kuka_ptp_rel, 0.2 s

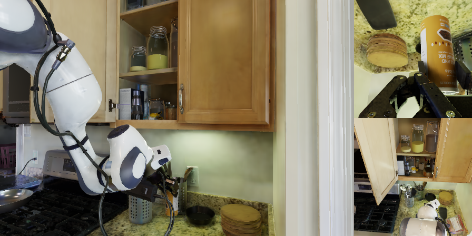R joints 4 20 -15 -131 -14 195 18, 685 -102 239, 69 -14 -71, 19 98 -1, 46. Camera 18 -440 512, 91 42 1, 42 -91 1

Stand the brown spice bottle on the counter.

PTP_REL {A1 -1.03, A2 6.66, A3 0.21, A4 2.63, A5 0.73, A6 3.80, A7 0.10}
GRIP(6.6)
